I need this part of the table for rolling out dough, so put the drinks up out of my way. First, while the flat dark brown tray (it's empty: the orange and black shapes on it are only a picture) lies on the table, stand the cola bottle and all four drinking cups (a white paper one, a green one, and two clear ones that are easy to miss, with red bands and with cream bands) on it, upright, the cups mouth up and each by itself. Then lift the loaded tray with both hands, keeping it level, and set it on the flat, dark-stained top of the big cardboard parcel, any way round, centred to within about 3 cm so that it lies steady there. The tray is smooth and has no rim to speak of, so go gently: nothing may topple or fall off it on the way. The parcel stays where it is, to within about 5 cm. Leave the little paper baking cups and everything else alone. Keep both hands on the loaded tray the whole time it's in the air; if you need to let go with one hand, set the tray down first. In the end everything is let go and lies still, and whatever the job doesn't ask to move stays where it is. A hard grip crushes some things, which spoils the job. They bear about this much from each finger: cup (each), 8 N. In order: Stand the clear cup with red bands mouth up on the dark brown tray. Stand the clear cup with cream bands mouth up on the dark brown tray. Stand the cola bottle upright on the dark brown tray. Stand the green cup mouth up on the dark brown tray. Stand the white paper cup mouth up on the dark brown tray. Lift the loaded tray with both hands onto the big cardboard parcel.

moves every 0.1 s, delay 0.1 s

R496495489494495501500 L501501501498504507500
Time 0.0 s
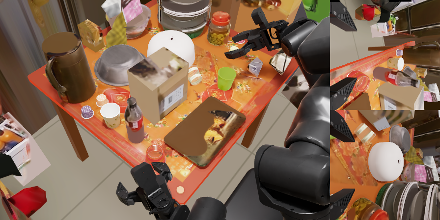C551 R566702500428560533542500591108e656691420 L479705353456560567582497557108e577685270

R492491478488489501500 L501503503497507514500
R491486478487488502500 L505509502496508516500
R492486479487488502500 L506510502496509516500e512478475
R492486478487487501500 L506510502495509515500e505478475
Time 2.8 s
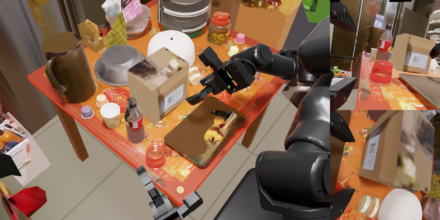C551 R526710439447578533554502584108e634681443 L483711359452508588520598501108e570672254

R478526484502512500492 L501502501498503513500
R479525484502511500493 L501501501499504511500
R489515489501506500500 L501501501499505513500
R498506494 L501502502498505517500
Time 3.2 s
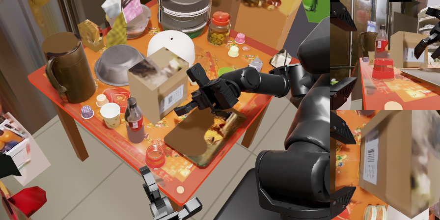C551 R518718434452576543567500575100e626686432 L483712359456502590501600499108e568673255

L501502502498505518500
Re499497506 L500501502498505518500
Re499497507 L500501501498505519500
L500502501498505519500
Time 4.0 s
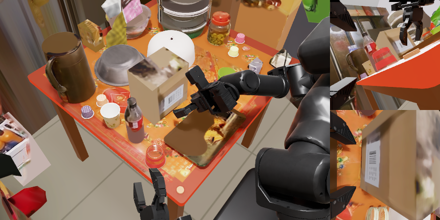C551 R518719433452576544567500574100e625686432 L484713360475487596446584498108e562675257

L502503503497505518500
L503504503497506518500
L504505503497506518500
L503506504496506518500
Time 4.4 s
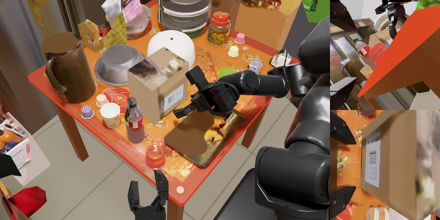C551 R518719433452576544567500574100e625686432 L485714361486486598428569499108e559676259

L504507504496506518500
Re499497505 L504506504496506518500
Re499497506 L505507504496507517500
L505506505496507517500
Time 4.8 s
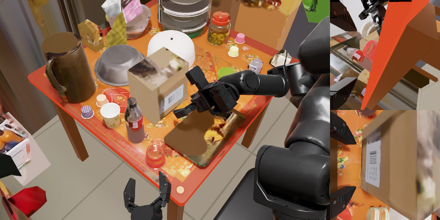C551 R518719433452576543567500574100e625685433 L487717363498490599412548503108e556678260

L504507505496506518500
L505507504496506518500
L503504502498504510500
L502503502498504508500
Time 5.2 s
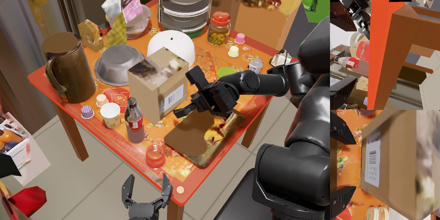C551 R518719433452576544567500574100e625685434 L489719364508497600404526508108e554679262

L503505503497504511500
L503504503497504512500
L503505502497504511492
L503505502497504512492
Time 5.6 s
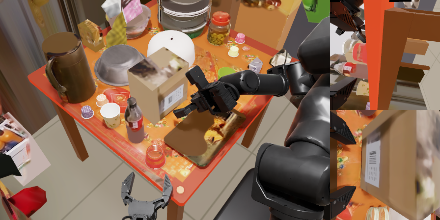C551 R518719433452576544567500574100e625685434 L491721365514503599401510514108e552679263

L503504503497504512493
L502502502499503507500
hold
hold
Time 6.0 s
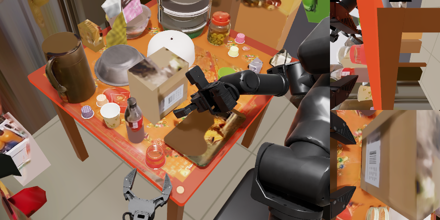C551 R518719433452576544567500574100e625685434 L492722366517507598402499517100e551679264

hold
hold
R501510502 L502501511
R502521503500501500500 L504502521
R504527500 L505501527500500499495
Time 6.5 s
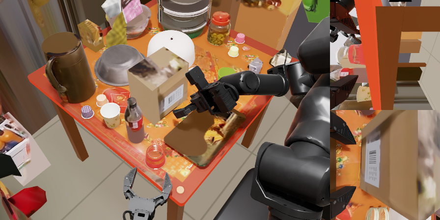C551 R518723434452576544568500573100e626685433 L492723370518507598402499518100e550680265

R504527496 L506501528500500499495
R508518492 L506500528500500500495
R513511489 L506500528
R515504484 L503499517501500500495
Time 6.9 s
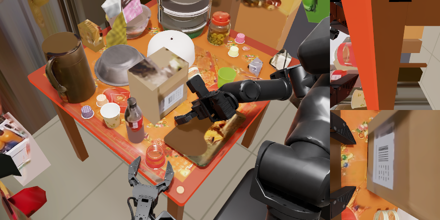C551 R521730432453576544568500573100e629687432 L494723381517508598402500517095e549682268

R517502481499499499500 L501499506501500500495
R518502478 L500500500500500500495
R519502478499498500500e518509483 L500500500500500500495
R519502477e519509481 L500500500500500500495
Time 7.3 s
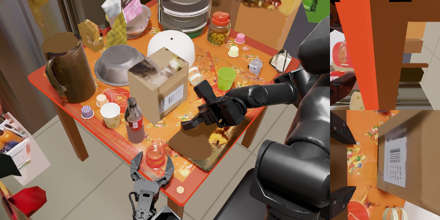C551 R527730426452576544568500574100e633688430 L494723382517507598402500517091e549683270

R520503476 L500500500500500500495
R519502477500498499500 L500500500500500500495
R519502477 L500500500500500500495
R509491488e508505486 L500500500500500500495
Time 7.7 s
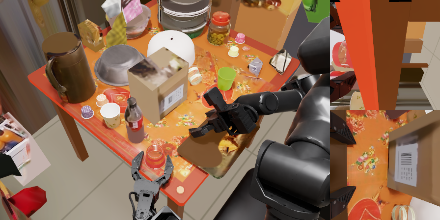C551 R534730418452576543566500575100e639691424 L494723382517507598402500517085e549683270

R500484497e500504487 L500500500500500500495
R494480504 L500500500500500500495
R496488503 L500500500500500500495
R496489503 L500500500500500500495
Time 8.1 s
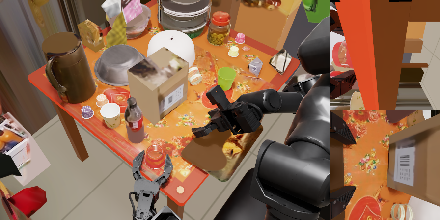C551 R535725417452577543566499575100e639692421 L494723382517507598402500517079e549683270

R497489502 L500500500500500500495
R495488502e497502491 L500500500500500500495
R496490502e498503490 L500500500500500500495
R498492501 L500500500500500500495
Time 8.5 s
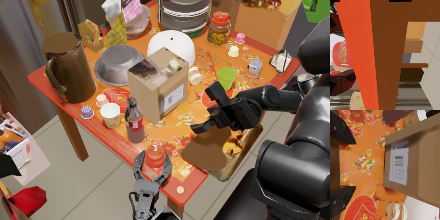C551 R534722418452577543566499575100e638692420 L494723382517507598402500517074e549683270

R498493501 L500500500500500500495
R498493501 L500500500500500500495
R498493501e499502491
R499495501e499501495
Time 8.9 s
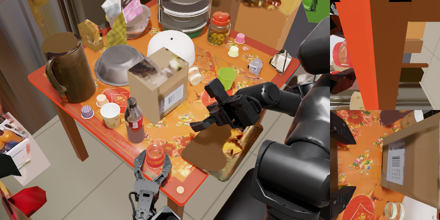C551 R533719418452577543566499576100e637693416 L494723382517507598402500517070e549683270

R500498500e500500501
Re501499504
Re501499504
Re501499504
R505496514494500502500 L501491500500500499495
R510493527489500504500 L502481500499500497509
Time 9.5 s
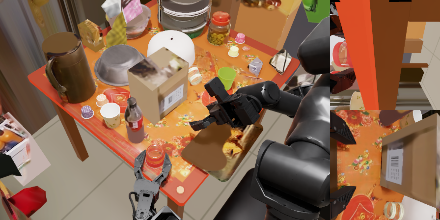C551 R533718418451577541565501576100e638693415 L495723382517507598402500518070e549683269

R512492537491501504500 L502478500
R511492535492502502500 L506484500499500494495
R509492536492503499500 L509489500498500490495
R508490538492503499500 L510491501497500490495
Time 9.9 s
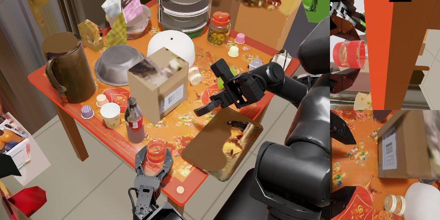C551 R537715430449581529566515574100e644691423 L496716382518507598402508517069e548679265

R506489540493504497500e497487535 L510492501497500489495
R506489541494505494500e498474556 L512494501497500488495
R503488541495505494500 L512495501497500488495
R502492528499502496500 L507497500498500493509
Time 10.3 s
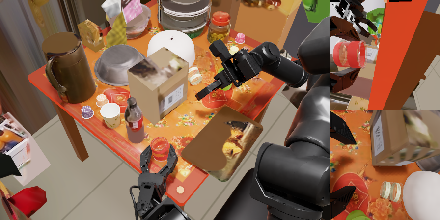C551 R540712444455587521570519568100e643684438 L500713383519508598405525517067e547676261

R502492526498502496500 L507497500498500493500
R503492528494503494500e498469537 L509496501497500489500
R504488541495505493500e497463539 L511495501496501487500
R502491527498503496500 L506497500498500493500
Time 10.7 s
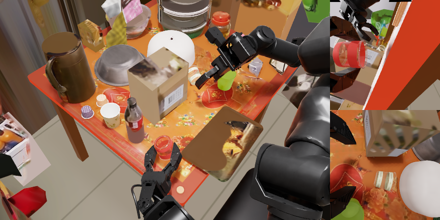C551 R541709455463591517574518564100e642674453 L504712384520509597409539516067e546674260

R500493526497503496500 L507497500498500492500
R500495529494504493500e489472522 L510497500497500487500
R500493535496506493500e489469523 L509496500497500488500
R493497533497507491500 L509497500496500487500
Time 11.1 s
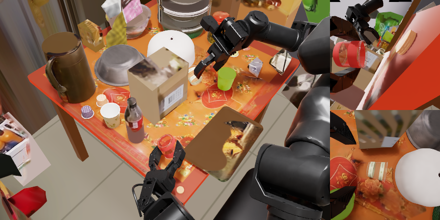C551 R542706466472595512579516559100e638663462 L507710384522509597416552514068e545672259

R487505530496508489500 L511498499495500483500
R479511526498510487500 L510498499496500482500
R475516520499510486500e446470503 L508498499496500483500
R482511510500506491500 L504500499497500489500
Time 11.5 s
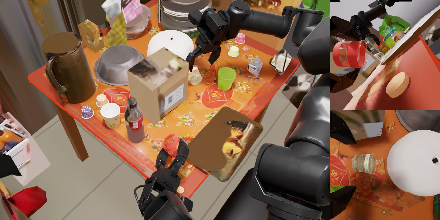C551 R537710476489599510588505548100e626653467 L512709384524509597432572511068e543671258

R492502506501502497500 L504500499497500488500
R498499501 L507500499496499483500
Re500485507 L509501498495499482500
Re501481508 L509501498495500482500e491496501
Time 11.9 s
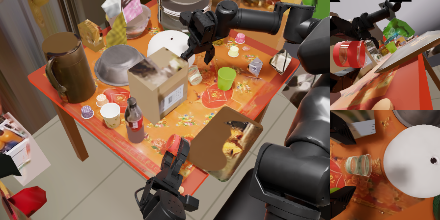C551 R533712478495599510589500545100e618648466 L515709383525508596449586507068e540671259

R501498504 L509501498495500481500e490496502
L509501498495500481500
L510501498495500481500
Re500482507 L509501498495500481500
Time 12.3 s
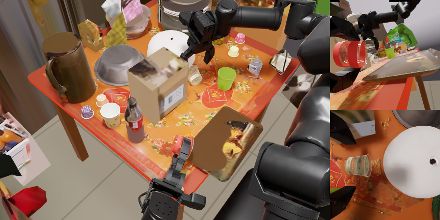C551 R533711478495599511589500545100e618645468 L519709383527507596474597501068e538670260

Re501479507 L509502498495500481500
R502499505 L509502498496500481500
L510501498496500481500
L510502498495500481500
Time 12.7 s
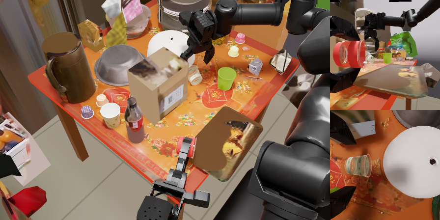C551 R533711478495599511589500545100e619640470 L523708382528504596502600495068e536670261

Re500484505 L510502498495500481500
Re499482505 L511502498495500481500
R501498503 L511502498495500481500
L511502498495500481500
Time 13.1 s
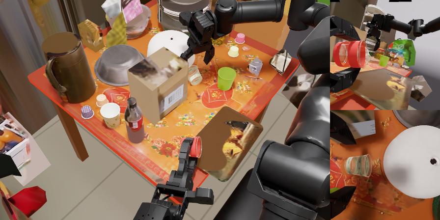C551 R533712478495599510589500545100e619637471 L527708382529502596533594488068e534670262

L511502498495500481500
Re499487503 L512501498495501481500
Re499486503 L512501497495501481500
R501499503 L512501497495500481500
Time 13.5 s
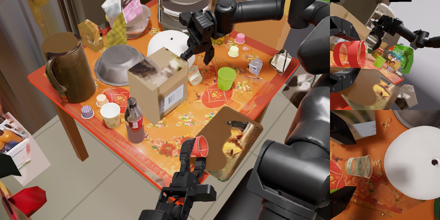C551 R533712478495599510589500545100e618635471 L531707382529500596555582483068e534669262

L514502498495500481500
L516503498496500481500
L518502499496500480500
Re499490502 L519502499496499480500
